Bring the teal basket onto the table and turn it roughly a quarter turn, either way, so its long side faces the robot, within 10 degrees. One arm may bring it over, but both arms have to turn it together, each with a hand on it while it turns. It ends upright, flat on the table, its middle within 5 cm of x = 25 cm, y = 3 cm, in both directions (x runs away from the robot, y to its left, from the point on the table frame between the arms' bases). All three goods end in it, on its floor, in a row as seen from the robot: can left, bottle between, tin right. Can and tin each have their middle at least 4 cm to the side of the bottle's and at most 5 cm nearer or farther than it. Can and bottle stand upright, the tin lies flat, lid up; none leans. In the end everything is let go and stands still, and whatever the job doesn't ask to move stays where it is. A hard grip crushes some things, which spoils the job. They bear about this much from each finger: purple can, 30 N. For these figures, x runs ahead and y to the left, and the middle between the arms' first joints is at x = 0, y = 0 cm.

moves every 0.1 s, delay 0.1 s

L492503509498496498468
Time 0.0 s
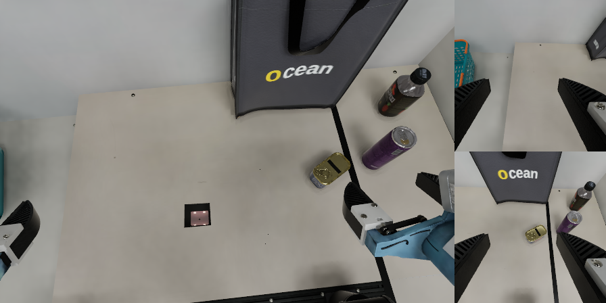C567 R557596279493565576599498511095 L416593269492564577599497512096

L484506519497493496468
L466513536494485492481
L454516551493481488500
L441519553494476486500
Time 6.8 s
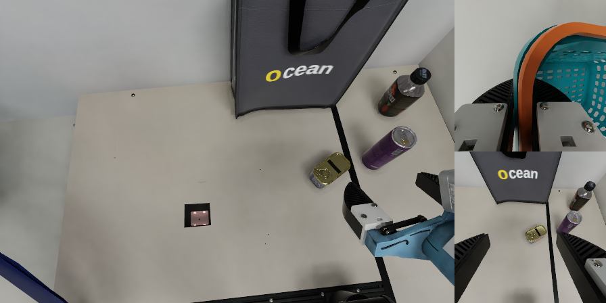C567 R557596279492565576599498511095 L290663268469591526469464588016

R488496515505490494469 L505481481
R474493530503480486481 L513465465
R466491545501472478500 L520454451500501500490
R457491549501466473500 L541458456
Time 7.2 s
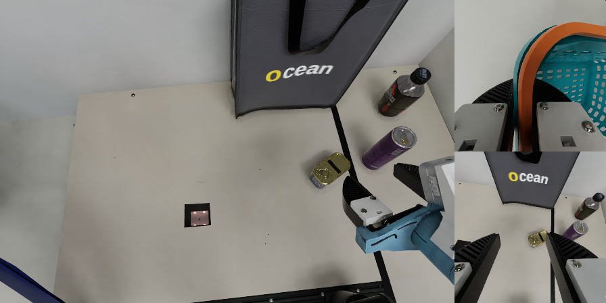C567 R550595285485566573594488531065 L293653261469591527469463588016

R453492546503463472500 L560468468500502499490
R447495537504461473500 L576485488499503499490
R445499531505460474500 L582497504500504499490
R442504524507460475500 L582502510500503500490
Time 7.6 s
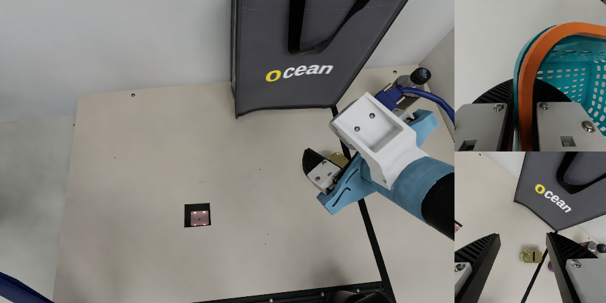C567 R533595299476573564565463566065 L315642251469591527470463588016

R441505518508460476500 L580503511
R438506513510460478500 L579502511500501500490
R437507510511459478500 L578502509
R437509505513459479500 L578504508
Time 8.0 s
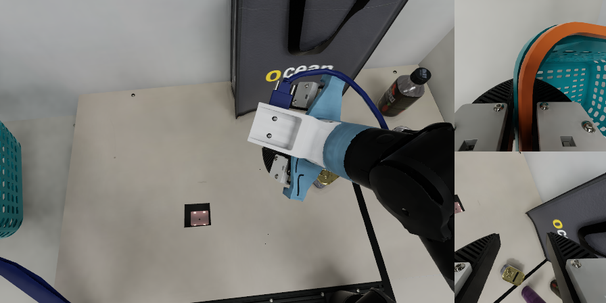C567 R513599303467576555518447583065 L344640255470591529472462588016

R436510501514459479500 L579505507498501501490
R436512495514459480500 L577506508
R435512491515459481500 L576506508
R436514485516458482500 L569507508498500500490
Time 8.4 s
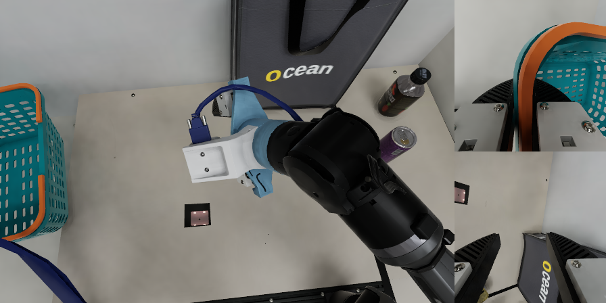C567 R495604302461579548472440575065 L368639258469590530475462589016

R436515481516458483500 L562507507
R437516476517458484500 L552508507498499501490
R438517472517458485500 L545507508498499502490
R441517468517459486500 L531511506498499503490
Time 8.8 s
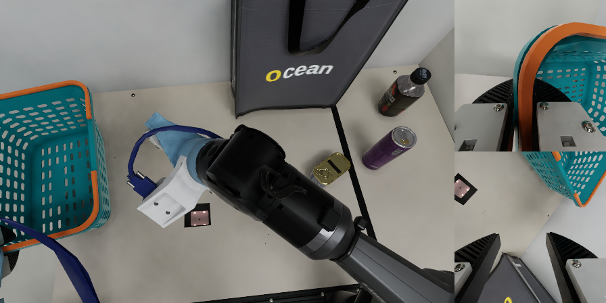C567 R471611293455581537427443536065 L394641261471591530475463590016

R443517466517460487500 L520514505498499504490
R454513472514468490500 L510519503499499504490
R465509479512475493500 L504522502499499505490
R480504491508486496500 L499517503498500505490
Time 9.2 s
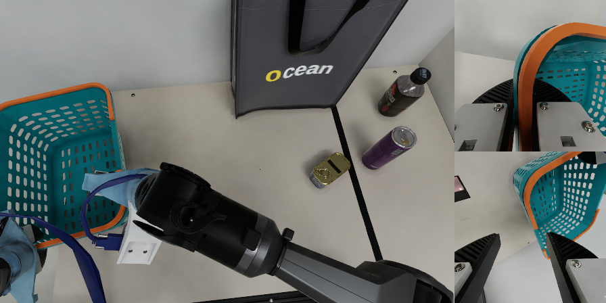C567 R455618282452583529413451496065 L402646261471591528473464589016

R491499499505494499500 L495509505499501505490
R497497503503498500500 L492503506500501505490
R498497504 L491502506500501505490
R498497504 L491502505499501505490
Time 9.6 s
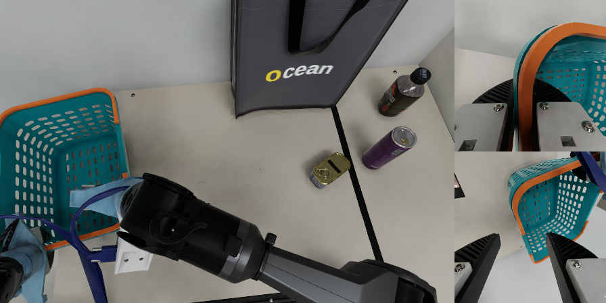C567 R453618281452583529412453490065 L403647261471591528473464589016

R499497503 L491502505499501505490
R499498503 L493502504499501504490
R499499502 L496502502
L497502500
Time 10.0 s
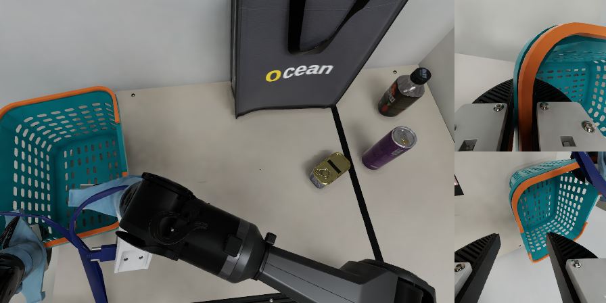C567 R452618282452583529413453489065 L401647262468590529476462589016

L498502498
L499502497
L499502497
L499502497
L499502497
L499501497
L499501497
L499501498
L499501498
L499501498
L499501498
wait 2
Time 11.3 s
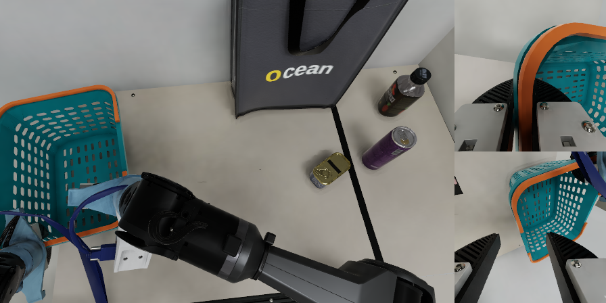C567 R452618282452582530413453489065 L401647263468590529476462589016

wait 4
R496511506
R491521511499500498500
R485536518498500496500
R482548521497500494500
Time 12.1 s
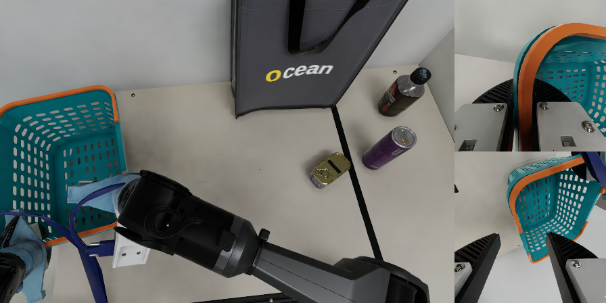C567 R450623285453583530412454489065 L401647263468590529475462589016

R480548520497500496500
R479543517497499498500
R481533512
R484526509
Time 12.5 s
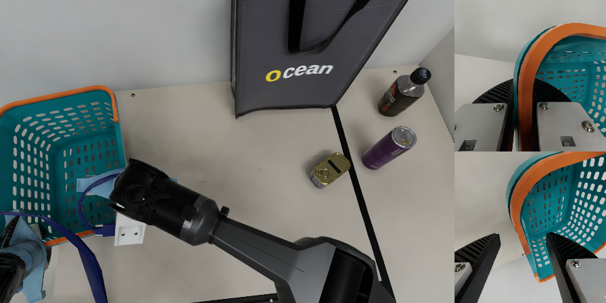C567 R445637291457586528410459489065 L401647262468590529475462589016

R490514504499500501460
R495505501499501502460
R498500499499501502460
R499498499499501501475
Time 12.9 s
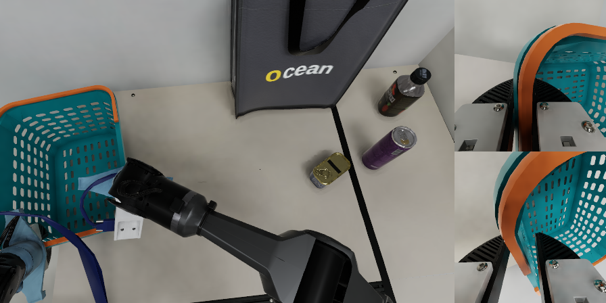C567 R442643294457586528410459488027 L401647262468590529475462589016

R501499498498501501487
R500499497498501501493
R500499498498501501493
R501499498498501501493
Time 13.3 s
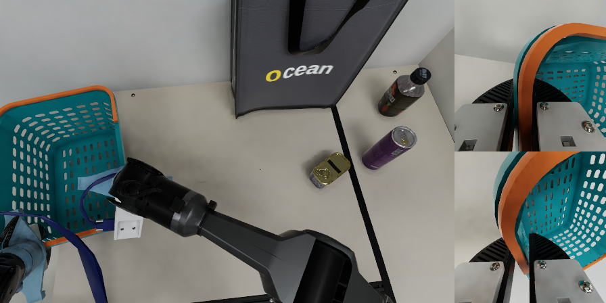C567 R442643294457586528410458488016 L401647262467590529475462589016

R505499492497504500490 L501500500500505500490
R509500486496507500490 L501500500500509500490
R514500478494512499490 L501501500500514500490
R517500474494515499490 L503502499500516499490
R519500471493517499490 L505502500501518498490
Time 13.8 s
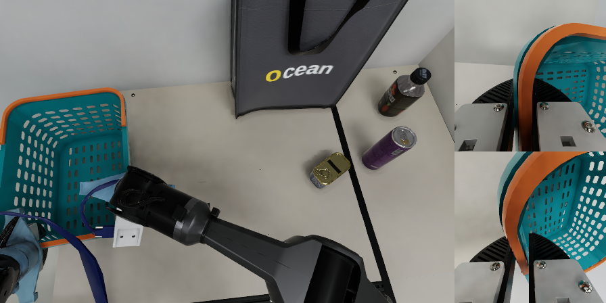C567 R444643288460587528409459497015 L400647263470590532488463592016

R520500469493519499490 L507503503501521497490
R520500467492521500490 L508503506501523497490
R520500466491523500490 L510502509501525497490
R519500466490525501490 L512501513501527497490
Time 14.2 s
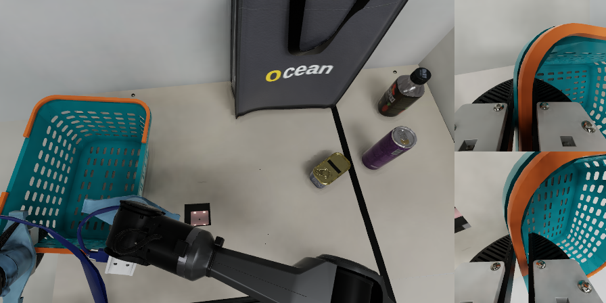C567 R449643276466589529410460517014 L400647264479590537511464593016

R519500467490526501490 L514501516502528497490
R517500470490527502490 L517499521502529497490
R515500472490528503490 L519498525502530497490
R513500476491529504490 L521497529502530497490
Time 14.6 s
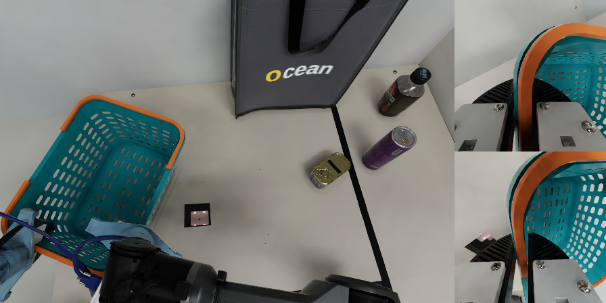C567 R453643265471592527416462539014 L403648268491591541536465586016

R512500478491529504490 L524497530503530497490
R510499482492529505490 L528497532502530496490
R510500484492529505490 L530497532502529496490
R510500488493528505490 L534497532501529496490
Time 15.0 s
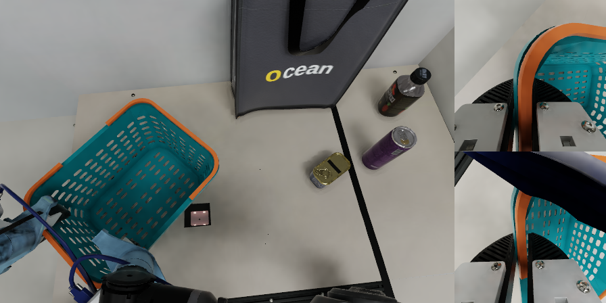C567 R454643255473593525436463567013 L410648278509591541567465565016

R510500491493527505504 L536497532501528496490
R510500495494526505500 L538497531501527496490
R510500498495525505490 L539496531501526496490
R510501501497523504490 L540495530501524497490
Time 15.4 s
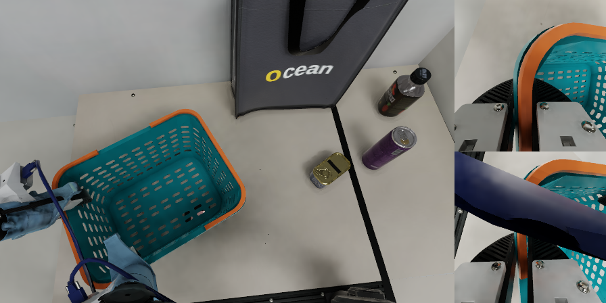C567 R455643251472593525457465583013 L420648286521591535582464544016

R511501504498522504504 L539495529501522497490
R511501506499519503500 L538495526501520497490
R510501506499517503500 L536495524501518497490
R510501507500514502500 L532495520501516497490
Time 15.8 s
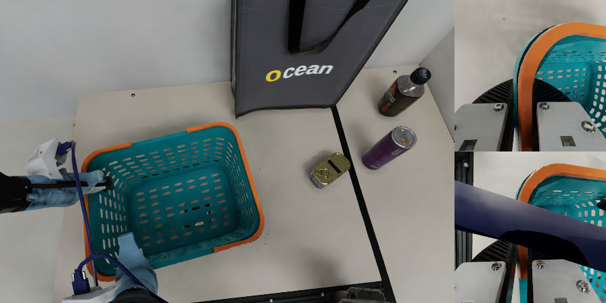C567 R455643250472592527480467592013 L432648294530591528591464521016

R510502507500512502500 L530495518501514497490
R510502506501508500500 L521495512501508497490
R510502505502504498500 L513495507501504497490
R509502504503501497534 L507495505502501497531
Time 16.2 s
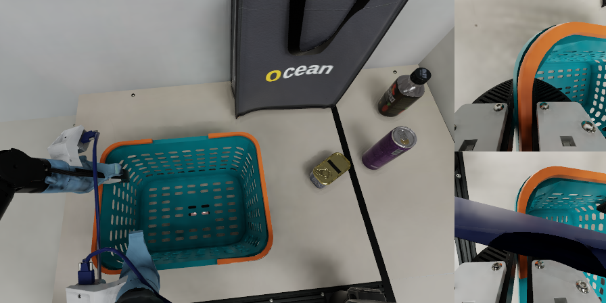C567 R456642251470591529493468595013 L439648298534591522593464508016

R509502504503501497534 L506495504501500496531
R508502504503500497523 L506495504501499496525
R505500504503499497506 L506495504501497496506
R503500503502498498500 L505495502500498497500
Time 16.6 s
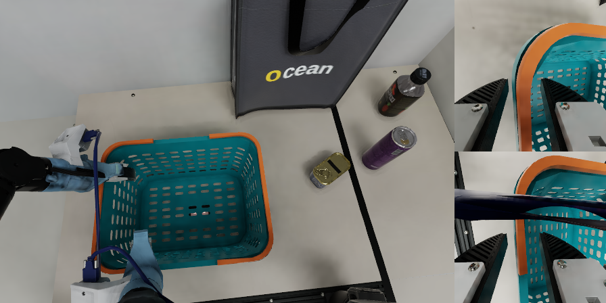C567 R458643252473591530495467594045 L440648298535591523593463506046

R502500502 L503496502500498498500
L502497501
hold
hold
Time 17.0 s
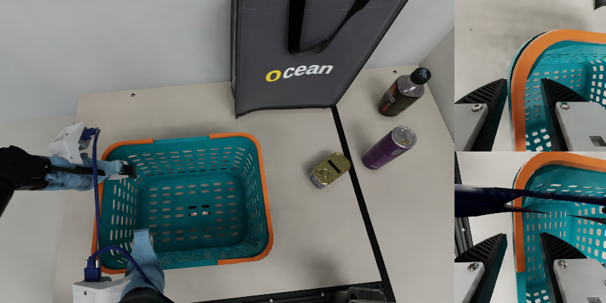C567 R458643252474591531494467594046 L440647299536590524592462507046

hold
hold
R502485497500499502500 L494486495
R504471494500499504500 L489473490
